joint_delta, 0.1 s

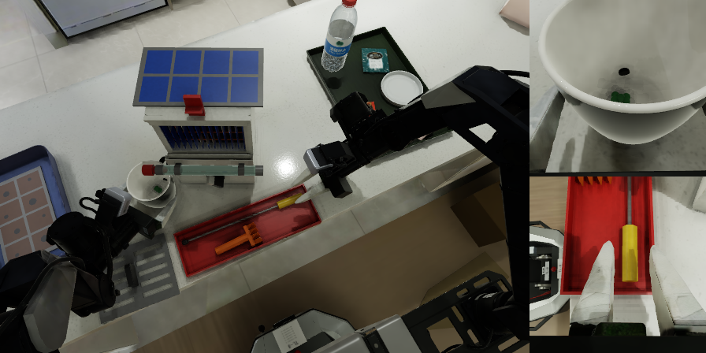R joints 12 132 -63 1 48 -68, 358 -115 56, 4 79 -62, 100 -5 0, 26. L joints -6 149 -55 -72 -43 18, 490 169 46, 59 -75 -29, -79 -62 1, 98. Camera 174 48 717, 34 -16 -93, -42 -91 0

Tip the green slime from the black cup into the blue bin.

R500500500500500500501 L494503483513502499460
